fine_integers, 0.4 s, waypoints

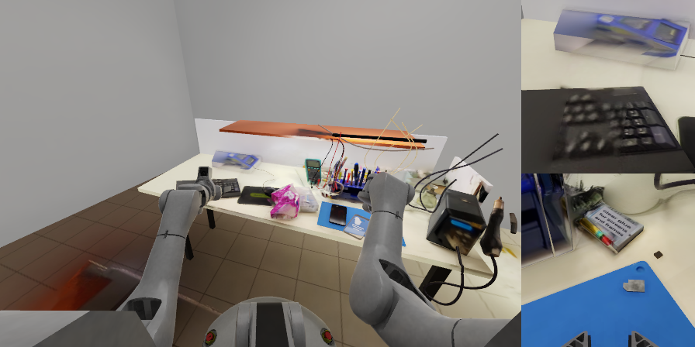R 389 -481 56, 49 -52 -70, -73 -68 -1, 23. L 508 233 129, 89 2 -45, 1 -100 -1, 119. Base. Camera -243 26 587, 89 0 -46, -1 -100 -1
38875,-48149,5629,24218,-10659,10249,2326,50815,23266,12866,-26581,-85,-16420,11886,0,0,0

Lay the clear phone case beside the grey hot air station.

34291,-40755,5016,24642,-9986,10336,2353,50843,23266,12891,-26587,-84,-16410,11885,-28,-3,-7
